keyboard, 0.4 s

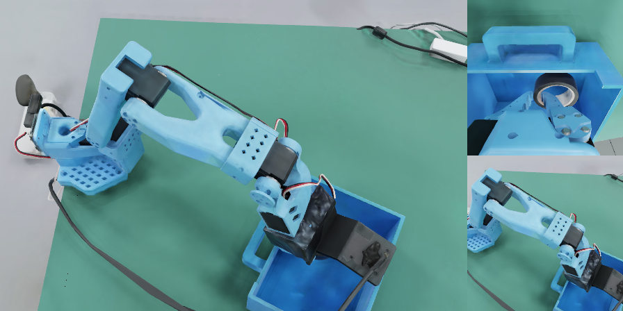R 95 527 177, 32 93 -17, 47 0 88, 8. Camera 583, 0 88 48, 100 0 0

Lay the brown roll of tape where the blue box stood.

> a12 r57 w39 k1 q4 l3 x8
